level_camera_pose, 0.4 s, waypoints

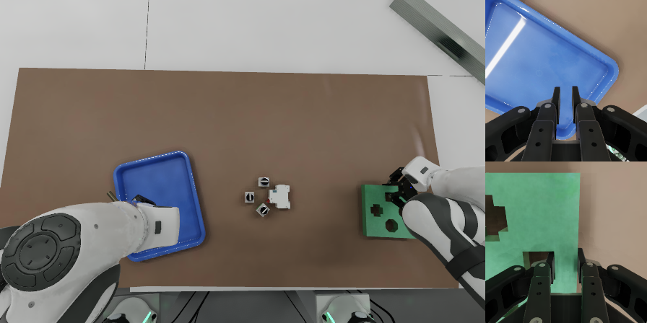R 522 719 16, 0 100 0, 5 0 100, 27. L -190 561 -57, 1 100 0, 70 -1 -71, 16. Camera 751, 2 99 15, 100 -2 0
R630680254500600500505500600027 L453640236501600500570499429016

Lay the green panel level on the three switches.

R599660251500600500555500584000
